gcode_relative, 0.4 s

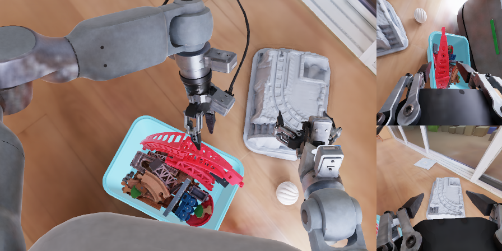R 429 -208 245, 81 11 -57, 14 -99 0, 101. L 336 2 212, -56 -23 -80, -81 35 47, 62. Camera 107 4 1203, 25 4 -97, 17 -99 0

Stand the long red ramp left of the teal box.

T2 G91 G1 X-4.5 Y-1.9 Z-7.0 A0.0 B-0.1 C0.1 S61.2
